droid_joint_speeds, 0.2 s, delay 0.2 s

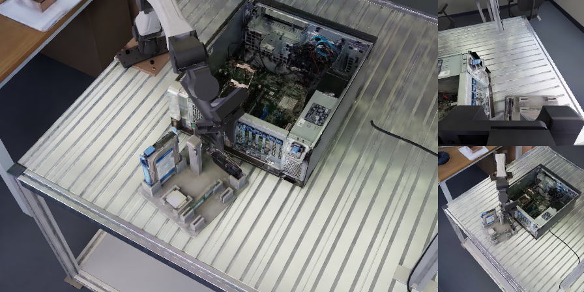R joints -6 121 113 -40 -19 -17, 536 -10 164, 65 26 -71, 33 -94 -4, 34. Camera 1226 -387 1235, -52 27 -81, 47 88 0

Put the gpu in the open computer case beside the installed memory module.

[0.00, -0.01, -0.01, 0.02, -0.01, 0.01, 0.55]
